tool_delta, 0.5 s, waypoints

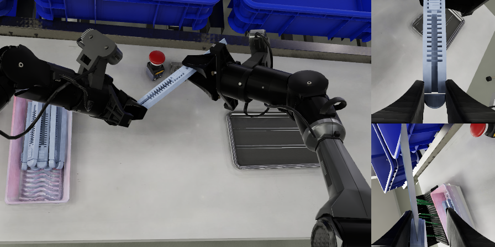R 127 635 437, -73 46 51, 40 89 -24, 30. L 27 637 346, 75 63 19, 55 -46 -70, 21. Camera 875, 16 88 45, 98 -18 0

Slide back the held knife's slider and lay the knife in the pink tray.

R480505498500502499501 L501503500500501501479
